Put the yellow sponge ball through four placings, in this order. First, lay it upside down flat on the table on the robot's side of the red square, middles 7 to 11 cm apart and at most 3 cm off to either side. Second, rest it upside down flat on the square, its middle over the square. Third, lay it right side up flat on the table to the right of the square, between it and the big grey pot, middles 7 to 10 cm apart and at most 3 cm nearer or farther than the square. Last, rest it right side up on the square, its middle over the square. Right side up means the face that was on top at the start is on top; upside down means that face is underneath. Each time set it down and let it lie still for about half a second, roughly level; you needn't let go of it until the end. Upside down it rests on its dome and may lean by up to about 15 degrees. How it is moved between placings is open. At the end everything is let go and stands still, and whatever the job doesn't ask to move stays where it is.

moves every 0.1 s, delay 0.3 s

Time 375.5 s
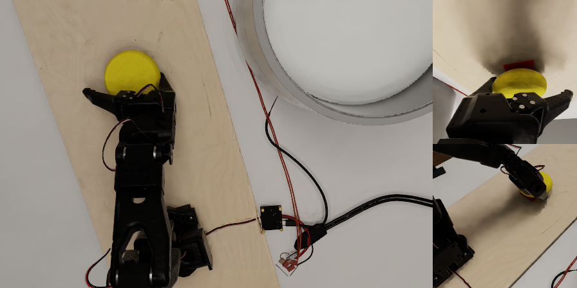C601 R479669239497584554600502502099

R503499501535492489500
R502501502533494488500
R501503505525496490500
R500505508517497492500
R500503506507499496500
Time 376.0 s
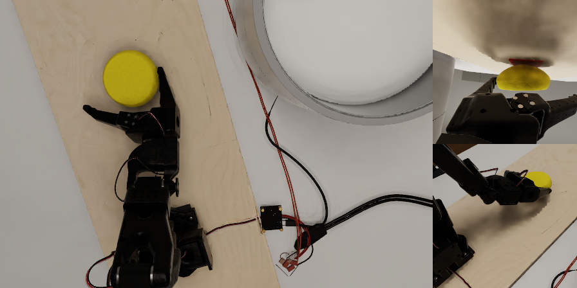C601 R479665242497540592598484510100

R501499503
R502499501
R502499501
R502498501
R502499500
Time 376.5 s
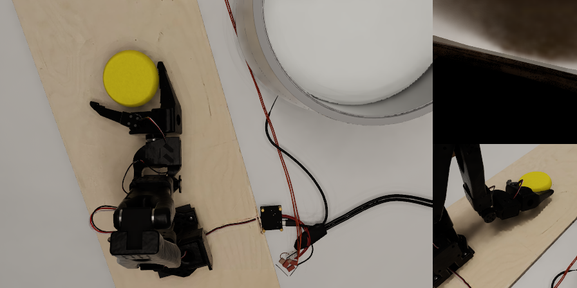C601 R479667243496528596597477510100

hold
R499498503502499499460
R498498505502499499460
R498499503501499499468
R499501500500500499487
R500499500500500501488
R500497500499501502488
R501493501499504515488
